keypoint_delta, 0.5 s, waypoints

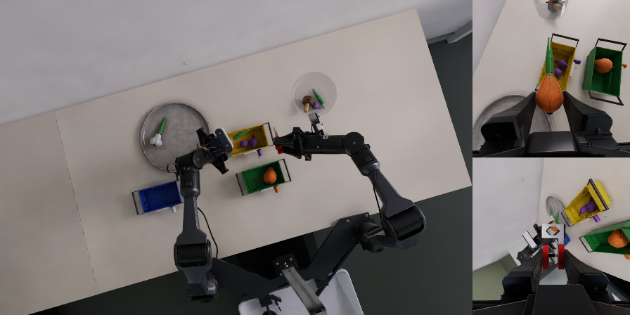R 142 1240 86, -91 42 2, 37 80 -47, 37. L -46 1345 90, 39 88 28, 52 4 -85, 48. Camera 1481, 0 100 4, 100 0 0

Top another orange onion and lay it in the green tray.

R501501497501503497497496501 L543465489513487519549470510
